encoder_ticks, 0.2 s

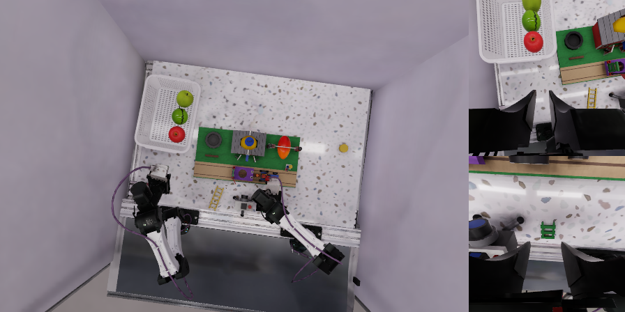R joints 56 78 52 -56 5 52, 115 -111 71, 15 5 -99, 7 -100 -4, 56. L joints 25 47 61 -60 24 23, 205 338 238, 75 -9 -65, -12 -99 0, 26. Camera 274 52 1429, 4 1 -100, 13 -99 -1
2687,2939,2640,1410,2109,2639,56,2338,2579,2746,1361,2320,2305,26

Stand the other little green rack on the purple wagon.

2692,2942,2623,1419,2127,2654,56,2338,2579,2746,1361,2320,2305,25
